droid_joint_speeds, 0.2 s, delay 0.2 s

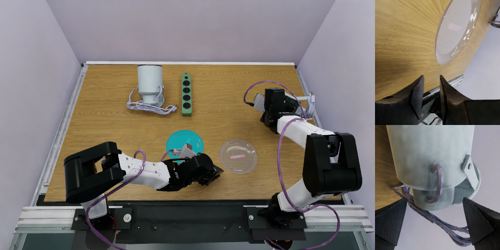R joints 3 90 48 -3 37 -66, 375 -412 118, 60 -57 -56, 48 -29 82, 82. L joints -72 100 45 13 -17 -104, 158 -109 44, 49 -58 -65, 42 -49 76, 22. Camera -140 16 854, 53 -1 -85, -1 -100 1

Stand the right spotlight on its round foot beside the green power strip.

[-0.07, 0.04, -0.07, 0.12, -0.04, -0.05, 0.01, 0.00, -0.02, 0.01, -0.01, -0.02, 0.02, 0.74]
